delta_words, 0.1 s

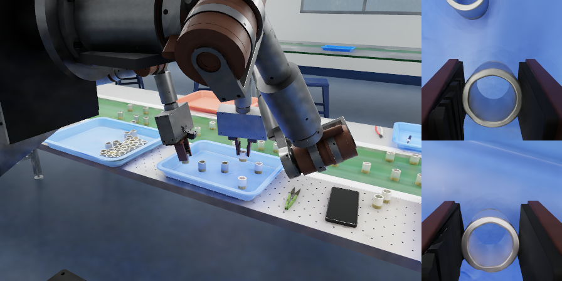R 102 416 963, 7 96 25, 96 0 -29, 24. L -76 423 946, 24 97 -8, -30 -1 -95, 24. Camera 478, 0 37 93, 100 0 0

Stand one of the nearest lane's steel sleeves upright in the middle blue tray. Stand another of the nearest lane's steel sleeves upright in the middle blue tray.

R left 1 down 20 near 1 tipaway 0 close 10 L left 1 down 19 near 2 cw 1 close 11
